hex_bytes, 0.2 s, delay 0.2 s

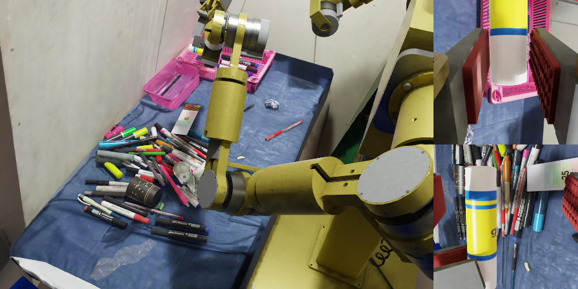R -50 620 969, -45 66 -60, 22 73 64, 66. L -11 622 907, -3 67 74, 27 -71 65, 23. Camera 865, 0 74 67, 100 0 0

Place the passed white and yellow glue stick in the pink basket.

7F97858348957EF80D37781D8457D77BD84979CCCC
